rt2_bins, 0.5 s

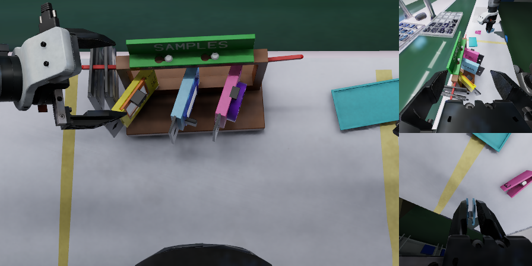R 217 -308 59, -10 1 -99, 59 -81 -6, 15. L 298 110 195, 17 -84 -52, -98 -18 -2, 82. Camera 87 5 847, 22 1 -98, 0 -100 -1

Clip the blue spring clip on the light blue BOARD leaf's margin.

0 125 175 131 135 127 200 255 118 140 125 117 126 133 0
